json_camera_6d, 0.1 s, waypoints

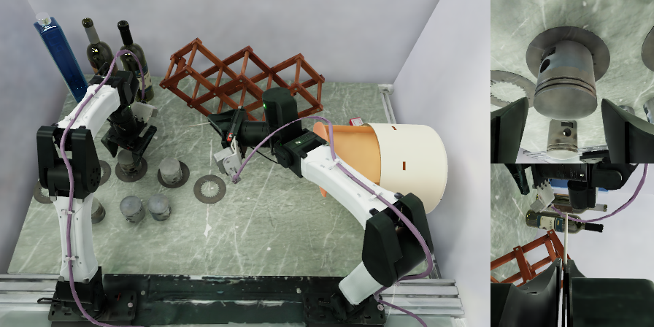R -77 -98 827, -95 -6 31, -21 -62 -76, 2. L -344 -22 1029, -5 53 85, 92 35 -16, 71. Camera 944, 4 -52 -85
{"right": {"position": [-0.077, -0.098, 0.827], "rotation": [-0.240, 0.786, -0.570, -0.213, -0.615, -0.759], "gripper": 0.002}, "left": {"position": [-0.344, -0.022, 1.029], "rotation": [0.381, -0.773, 0.507, 0.923, 0.348, -0.162], "gripper": 0.071}}

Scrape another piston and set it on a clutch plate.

{"right": {"position": [-0.040, -0.033, 0.789], "rotation": [-0.258, 0.744, -0.617, -0.196, -0.665, -0.721], "gripper": 0.000}, "left": {"position": [-0.328, -0.045, 0.991], "rotation": [0.383, -0.770, 0.511, 0.923, 0.347, -0.168], "gripper": 0.078}}
